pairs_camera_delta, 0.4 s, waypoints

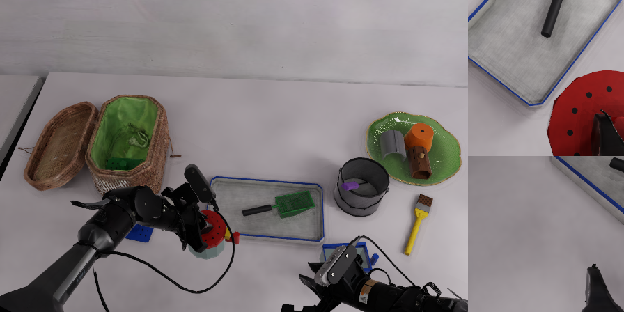R 153 235 903, -62 -7 78, 65 -60 46, 28. L -60 136 907, 48 26 84, 51 69 -51, 18. Camera 957, 0 -62 -78

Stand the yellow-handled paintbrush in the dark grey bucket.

R: position x=+82 y=-21 z=+18 rotation rx=-3.3 ry=+14.1 rz=+17.6 grip=+1 | L: position x=-79 y=-147 z=+28 rotation rx=+5.9 ry=-3.2 rz=-6.9 grip=-18
